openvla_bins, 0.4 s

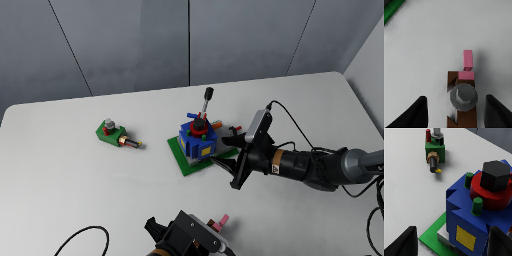R 72 54 647, -80 -13 59, 47 -74 48, 53. L 11 222 561, 45 -4 89, 79 49 -37, 44. Camera 710, 0 -55 -83

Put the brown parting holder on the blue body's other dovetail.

128 128 128 128 128 128 138 130 137 124 131 127 130 114
